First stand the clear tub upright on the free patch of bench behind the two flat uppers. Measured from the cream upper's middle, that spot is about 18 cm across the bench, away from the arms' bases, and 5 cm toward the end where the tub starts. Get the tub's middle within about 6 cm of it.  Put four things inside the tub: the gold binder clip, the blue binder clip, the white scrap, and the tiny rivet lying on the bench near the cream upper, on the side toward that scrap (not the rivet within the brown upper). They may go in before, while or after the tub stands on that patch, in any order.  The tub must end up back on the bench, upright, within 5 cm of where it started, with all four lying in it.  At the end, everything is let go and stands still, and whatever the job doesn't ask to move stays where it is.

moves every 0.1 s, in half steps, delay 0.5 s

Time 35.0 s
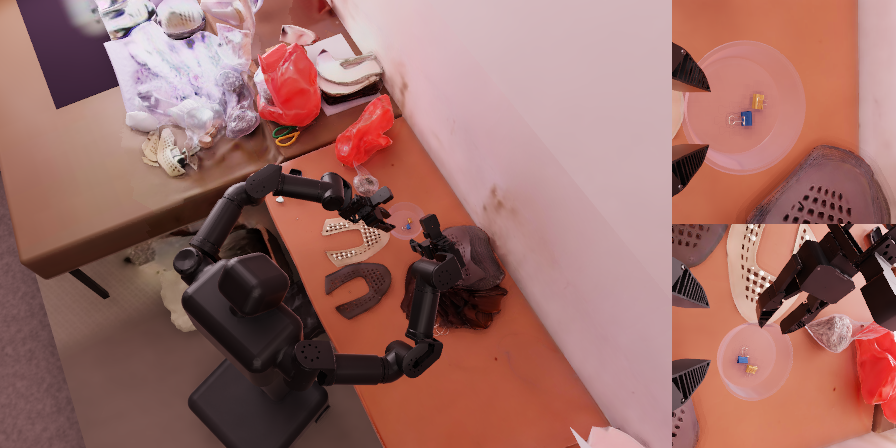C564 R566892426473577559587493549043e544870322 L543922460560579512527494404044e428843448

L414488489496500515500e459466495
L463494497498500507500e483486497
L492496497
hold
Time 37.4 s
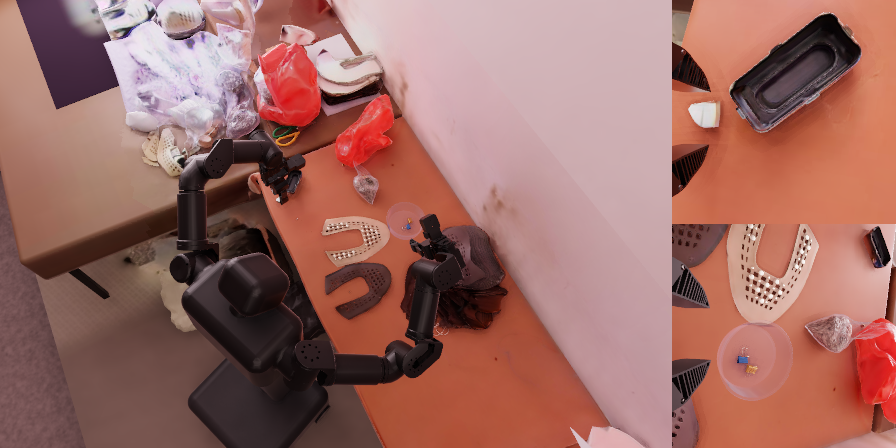C564 R566892426473577559587493549043e544870322 L439934493499600503558503419044e395819454

hold
hold
L501500499499500499460
L501500499499500499460
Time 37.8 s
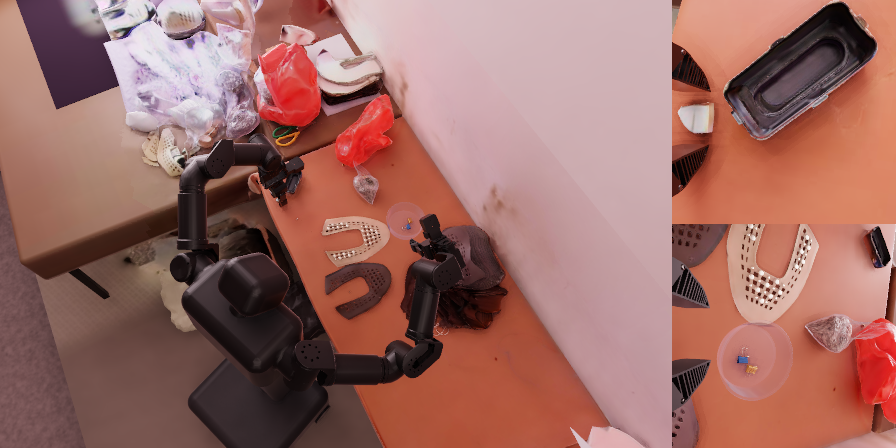C564 R566892426473577559587493549043e544870322 L437940493499600502558502419044e394822456

L499500501500500500465
L497502500500500500478
L497502500500500500478
L497502500500500500478
L497490500
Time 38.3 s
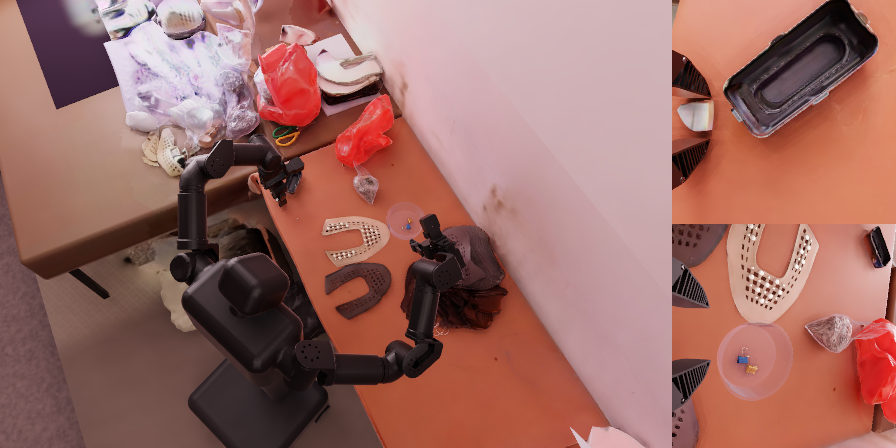C564 R566892426473577559587493549043e544870322 L438940493500600501558501419029e394822456

L497478500
L499468501
L499468501
L499468501
L500468500
